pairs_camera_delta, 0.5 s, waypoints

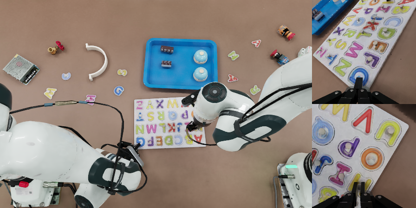R 182 93 1051, 3 35 94, 84 -51 16, 9. L -78 175 1028, 39 -33 86, 57 82 6, 0. Camera 1043, -3 -35 -93

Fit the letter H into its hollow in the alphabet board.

R: position x=+0 y=-3 z=-8 rotation rx=-0.5 ry=+0.0 rz=+0.0 grip=+17 | L: position x=-5 y=+7 z=+12 rotation rx=-0.4 ry=-1.2 rz=+0.4 grip=-1
